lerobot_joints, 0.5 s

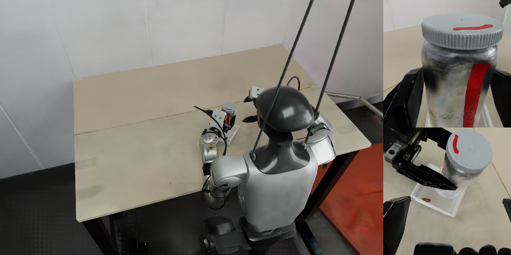R joints -53 -44 16 -30 17 72 55, 310 -42 172, 40 65 -64, 91 -34 22, 84. L joints -17 4 -2 -15 -2 23 -36, 348 13 125, 73 -68 -2, -68 -73 0, 54. Camera -409 336 944, 65 -15 -74, -22 -97 0
{"right_j1.pos": -52.9, "right_j2.pos": -43.8, "right_j3.pos": 15.8, "right_j4.pos": -30.3, "right_j5.pos": 16.8, "right_j6.pos": 72.2, "right_j7.pos": 54.9, "right_grip.pos": 98, "left_j1.pos": -16.6, "left_j2.pos": 4.4, "left_j3.pos": -2.2, "left_j4.pos": -15.0, "left_j5.pos": -2.1, "left_j6.pos": 22.8, "left_j7.pos": -36.4, "left_grip.pos": 63}

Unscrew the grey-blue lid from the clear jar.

{"right_j1.pos": -53.0, "right_j2.pos": -43.8, "right_j3.pos": 15.4, "right_j4.pos": -30.1, "right_j5.pos": 16.8, "right_j6.pos": 72.3, "right_j7.pos": 55.0, "right_grip.pos": 99, "left_j1.pos": -16.3, "left_j2.pos": 4.2, "left_j3.pos": -3.2, "left_j4.pos": -15.5, "left_j5.pos": -2.1, "left_j6.pos": 23.1, "left_j7.pos": -36.5, "left_grip.pos": 15}
